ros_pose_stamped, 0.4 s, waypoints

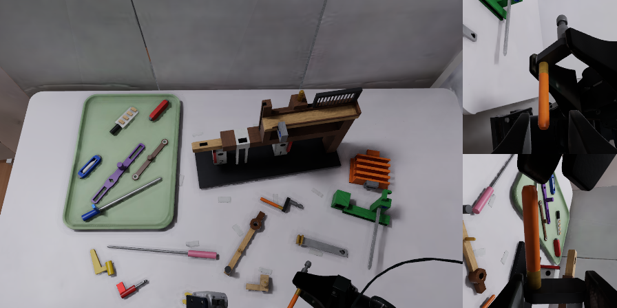R 117 -106 219, 47 79 -39, 34 24 91, 37. L 68 -52 226, 42 -85 -33, -10 -40 91, 24. Camera 67 12 864, 41 -1 -91, -1 -100 0
right_pose: {position: {x: 0.1173, y: -0.1064, z: 0.2188}, orientation: {x: 0.286, y: 0.782, z: 0.544, w: 0.101}}
right_gripper: {position: 0.0373}
left_pose: {position: {x: 0.0678, y: -0.0520, z: 0.2262}, orientation: {x: 0.811, y: 0.078, z: 0.206, w: 0.542}}
left_gripper: {position: 0.0238}

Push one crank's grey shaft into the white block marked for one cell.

right_pose: {position: {x: 0.1175, y: -0.1055, z: 0.2235}, orientation: {x: 0.286, y: 0.779, z: 0.548, w: 0.105}}
right_gripper: {position: 0.0000}
left_pose: {position: {x: 0.0776, y: -0.0671, z: 0.2212}, orientation: {x: 0.809, y: 0.080, z: 0.207, w: 0.544}}
left_gripper: {position: 0.0232}
